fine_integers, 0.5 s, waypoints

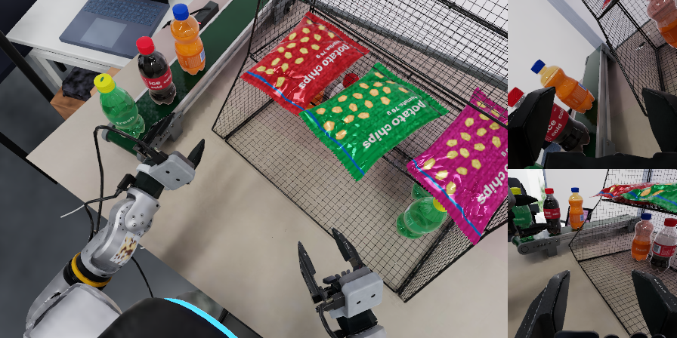R 261 -34 180, 56 83 0, 83 -56 -1, 53. L 296 254 185, 99 13 2, 11 -68 -72, 68. Camera 103 -24 684, 36 25 -90, 57 -82 0
26126,-3419,17967,-16292,-8625,-16244,5251,29590,25435,18540,-17340,6058,-16709,6804

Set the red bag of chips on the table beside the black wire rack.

26126,-3415,17974,-16281,-8614,-16262,5314,35625,20505,21912,-12960,12877,-14838,6674
